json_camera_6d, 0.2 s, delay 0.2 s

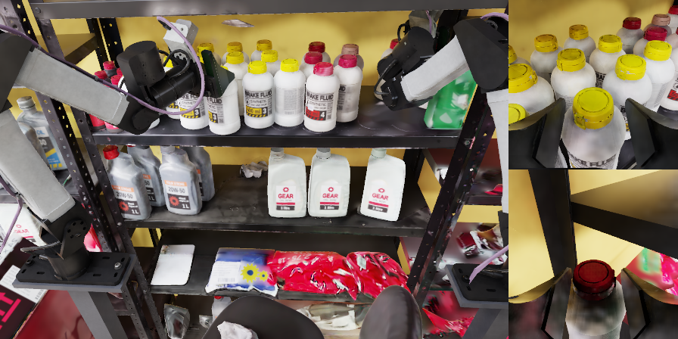R 457 -299 875, 79 -54 29, 57 47 -67, 53. L -82 -223 815, 61 -60 52, 79 34 -51, 66. Camera 450, -4 -80 -59
{"right": {"position": [0.457, -0.299, 0.875], "rotation": [-0.229, -0.696, -0.680, 0.566, 0.473, -0.675], "gripper": 0.053}, "left": {"position": [-0.082, -0.223, 0.815], "rotation": [-0.131, -0.720, -0.682, 0.785, 0.344, -0.515], "gripper": 0.066}}

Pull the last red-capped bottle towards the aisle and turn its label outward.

{"right": {"position": [0.452, -0.300, 0.881], "rotation": [-0.244, -0.690, -0.681, 0.587, 0.454, -0.670], "gripper": 0.054}, "left": {"position": [-0.082, -0.223, 0.815], "rotation": [-0.131, -0.720, -0.682, 0.785, 0.344, -0.515], "gripper": 0.066}}
